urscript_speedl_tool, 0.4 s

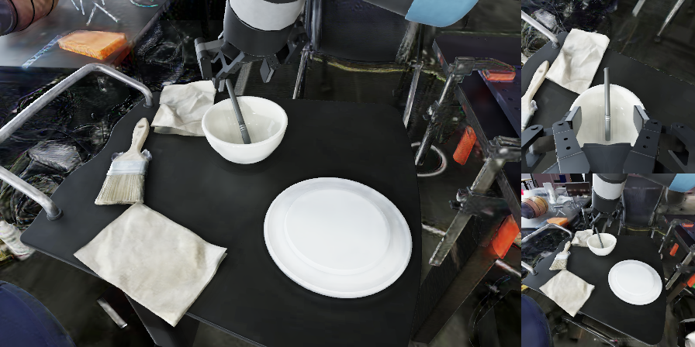R -28 253 456, -20 84 51, 93 0 35, 59. Camera 393, -1 70 72, 100 1 0

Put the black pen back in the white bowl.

halt
